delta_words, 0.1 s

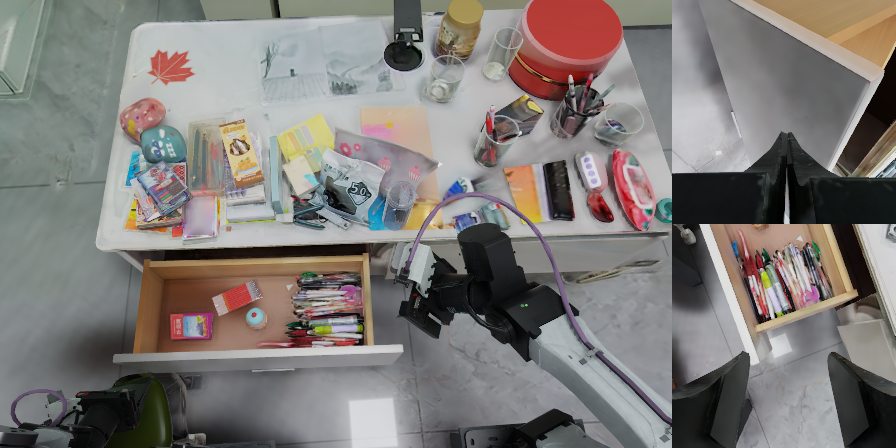R 119 789 197, -73 65 22, 31 1 95, 64. L -374 974 76, -1 75 67, -3 -67 75, 0. Camera 1362, 0 92 39, 100 0 0

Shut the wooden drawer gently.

R right 0 tipaway 0 open 1 L left 1 away 6 tipaway 0
